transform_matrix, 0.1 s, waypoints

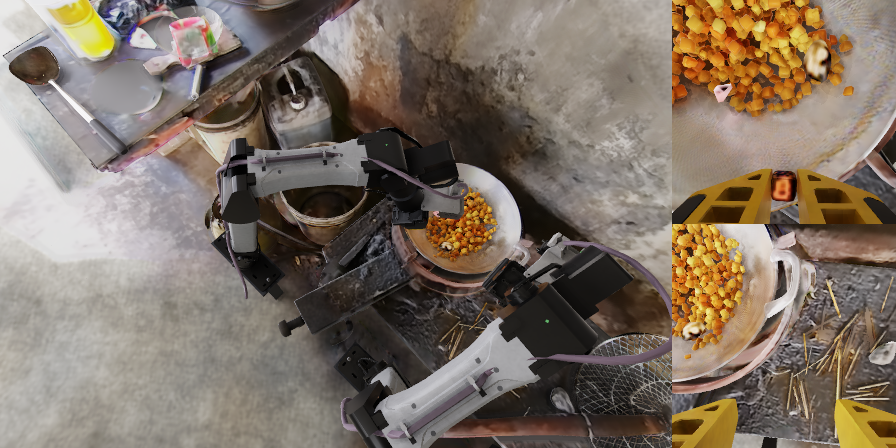R 272 -270 311, 49 0 -87, 3 -100 1, 48. L 307 -58 213, 22 -37 -90, -82 -57 2, 11. Camera -30 -124 907, 27 25 -93, 68 -73 0
right matrix: 0.870 0.031 0.492 0.272 0.034 -0.999 0.003 -0.270 0.491 0.014 -0.871 0.311; gripper: 0.048
left matrix: 0.520 -0.824 0.224 0.307 -0.739 -0.566 -0.366 -0.058 0.429 0.025 -0.903 0.213; gripper: 0.011

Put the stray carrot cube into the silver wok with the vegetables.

right matrix: 0.871 0.027 0.491 0.271 0.032 -0.999 -0.002 -0.270 0.490 0.018 -0.871 0.310; gripper: 0.049
left matrix: 0.623 -0.729 0.283 0.334 -0.659 -0.684 -0.313 -0.101 0.421 0.009 -0.907 0.184; gripper: 0.000
